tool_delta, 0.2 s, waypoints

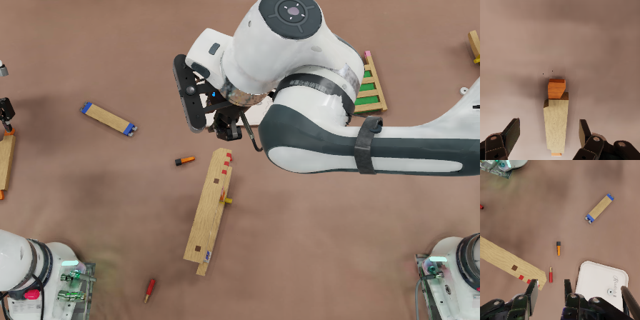R -69 661 334, -34 93 11, -29 -21 94, 32. L -726 976 460, 3 86 -51, 100 2 9, 68. Camera 1034, -2 94 35, 100 2 0

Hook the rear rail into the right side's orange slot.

R513518506497495498501 L498502502500502504501
